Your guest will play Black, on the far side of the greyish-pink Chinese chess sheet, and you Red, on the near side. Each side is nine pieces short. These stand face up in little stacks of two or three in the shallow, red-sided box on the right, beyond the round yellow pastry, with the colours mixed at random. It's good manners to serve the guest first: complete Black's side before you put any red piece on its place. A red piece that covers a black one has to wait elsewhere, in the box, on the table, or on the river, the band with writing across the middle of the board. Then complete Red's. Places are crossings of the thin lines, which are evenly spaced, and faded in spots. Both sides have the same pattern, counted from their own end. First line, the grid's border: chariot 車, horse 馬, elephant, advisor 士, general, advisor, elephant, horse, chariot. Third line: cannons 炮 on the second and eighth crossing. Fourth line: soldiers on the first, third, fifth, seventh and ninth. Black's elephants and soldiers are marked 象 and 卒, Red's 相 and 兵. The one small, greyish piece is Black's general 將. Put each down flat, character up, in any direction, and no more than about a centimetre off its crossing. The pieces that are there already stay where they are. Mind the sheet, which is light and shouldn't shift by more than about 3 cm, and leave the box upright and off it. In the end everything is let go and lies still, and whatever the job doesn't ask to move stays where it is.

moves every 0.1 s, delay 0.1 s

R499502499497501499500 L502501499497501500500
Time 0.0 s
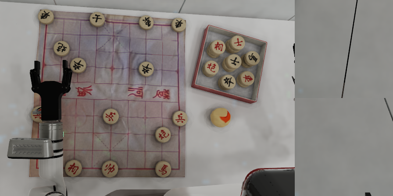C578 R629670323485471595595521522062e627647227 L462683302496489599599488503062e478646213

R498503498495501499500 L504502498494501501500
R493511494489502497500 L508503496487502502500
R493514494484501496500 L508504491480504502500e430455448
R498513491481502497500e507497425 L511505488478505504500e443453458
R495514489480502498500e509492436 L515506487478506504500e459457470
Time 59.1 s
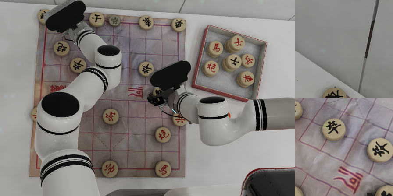C578 R537714290485593532590500544056e599618266 L462711348457568559581500559052e480622259

R500491503 L498490500
R500491501 L499488501
R500486501 L504485497500502500500
R500481502 L509482492500504499500
R507479507500502500500 L511487483499506500500
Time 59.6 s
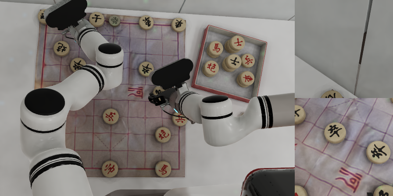C578 R537709290485593532590500544056e600614268 L465706347459569560582499557052e474619259

R514480510 L514491477499507501500
R516482511 L517495476499507500500
R520486512500502501500 L517497477499509500500
R525489514500503501500 L519499476499510500500
R529491517500504500500 L521500474499510500500
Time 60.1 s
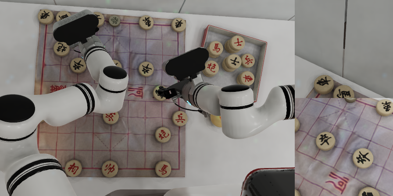C578 R544700294485593532591500542056e607609271 L476702335469570564590500543052e465615256

R519494511 L512500484500507500500
R519495511 L512500484499507500500
R522494512500501500500 L519500478499510500500
R529493517500503500500 L525501474499511499500
R518495510 L513500483499506500500
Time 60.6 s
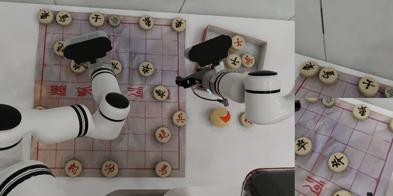C578 R556697300486594533592499540056e618605273 L487702324481571568596500527052e460615252

R519497510500503501500e518501497 L513501484499507500500
R522497511e522502495 L519502478499510500500
R530497516500503500500 L524504473498511500500
R519497511 L515501484499507500500
R518498510500503500500 L515503484499507500500
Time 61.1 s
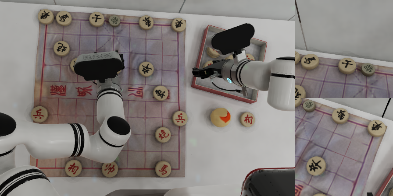C578 R567696306487594533593500537056e628604271 L496703314492573568599500512052e458616249

R522499512 L521505478499510500500
R529499515500503500500 L526506473498511499500
R519499511 L517503482499507499500
R517500510e514504493 L517504483499508500500
R520501511500502501500e516504492 L522507477499511500500
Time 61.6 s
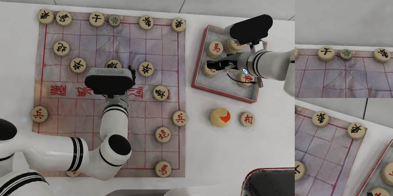C578 R576696311488594533594500535056e635602270 L506705305502574567600500496052e457618247

R528502512500504500500 L528508473498512499500
R526502513500503500500 L527507473498513500500
R525502513500503501500 L528507473498515500500
R520502510500503501500 L522506479498511499500
R518503509500503500500 L520504481498511499500
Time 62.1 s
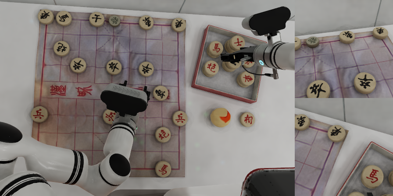C578 R588697317489594533595500532056e642603266 L518708292517576563597501474052e458619246

R516503509500503501500 L520504480498513500500
R514502508e507505494 L516503484499511500500
R512503507 L512502489499508500500
R510505505500502500500 L511502489499507500500
R507505503 L509501491500506500500
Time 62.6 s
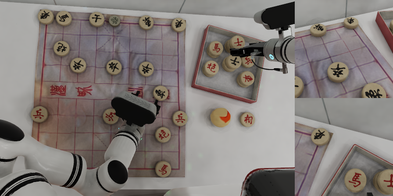C578 R596699321490593534596500529056e645604264 L526710284527577557590500457052e458619247

R504504502 L508501492499504500500
R503504501 L507501493
R502505500 L508501493500502500500
R502506500 L507501493
R502506500 L506501493
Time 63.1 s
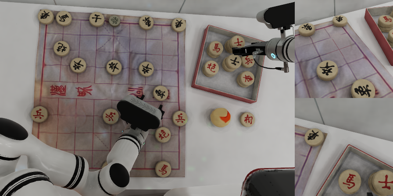C578 R598701323490593534596500528056e646605264 L529711281530578556588500452052e459620248

R502506501 L505501493
R501504500 L504501495
R500502499 L503501497
L501500498
hold
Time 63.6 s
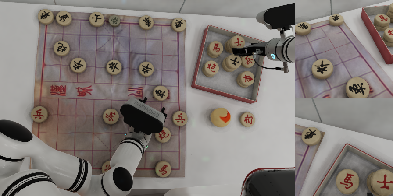C578 R598702323490593534596500528056e645606264 L531711280530577556588500452052e460621248

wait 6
R498500506 L504499507499501500506
R497500512 L509498515499501500506
R494501515 L512498522
R493503514 L512500519
R493503511 L511500513
R494503508 L509503509
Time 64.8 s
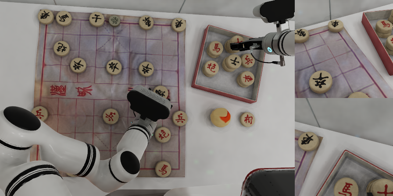C578 R598704328490594534596500528056e641607265 L535711287530578555588500452057e464619252

R496504506 L507505508
R497505504 L507505507
R497503503 L506503505
R497503502 L504504503
R498504502 L503506502
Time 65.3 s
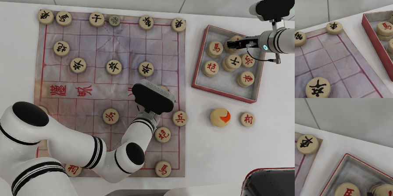C578 R597707330490594534596500528056e639609266 L537713291530578555587500451057e467620254

R499504501 L502507501
R500505501 L503507499
R500504501 L502505499
L502502499
hold
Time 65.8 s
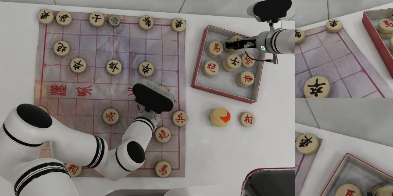C578 R596709330490594534596500528056e637610266 L538715291530578555587500451057e467621254

hold
hold
R501499501500501500481 L501500500500500500480
R501499501500501500481 L501500500500500500480
R500499500500500500488 L500500500500500500488
R500499500501500500493 L500500500500500500493
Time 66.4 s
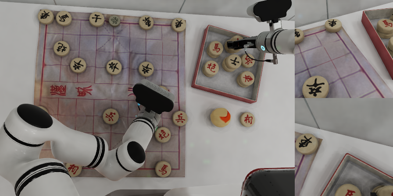C578 R596709330490594534596500527045e637610266 L538716291531578555587500451045e468621254

R500500501501500500493 L500500500500500500493
R502500501500500500493 L500500500500500500493
R501498500 L500498500
R500495500 L500497500
R500488501 L499491501
